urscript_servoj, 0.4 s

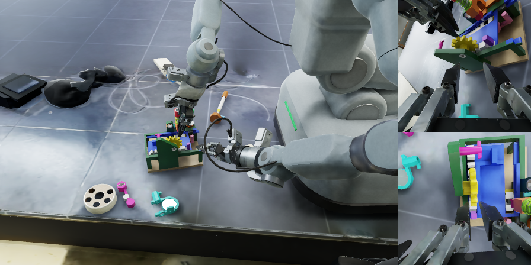R joints 5 74 -81 90 134 -6 60, 422 30 155, 26 5 -96, 17 -99 0, 16. L joints 61 -34 35 -94 19 -6 -22, 349 111 151, 68 -62 -40, -64 -22 -74, 31. Camera 368 863 873, -1 -76 -65, -100 2 0
servoj([0.0916, 1.2864, -1.4125, 1.5789, 2.3460, -0.1091, 1.0484]) # right
rq_move(215) # right
servoj([1.0693, -0.5922, 0.6159, -1.6455, 0.3317, -0.0991, -0.3814]) # left
rq_move(177) # left

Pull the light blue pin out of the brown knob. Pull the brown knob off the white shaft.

servoj([0.0659, 1.0928, -1.4145, 1.7679, 2.2764, 0.0243, 0.9518]) # right
rq_move(217) # right
servoj([1.0310, -0.5470, 0.6138, -1.7605, 0.2164, -0.0293, -0.1636]) # left
rq_move(178) # left
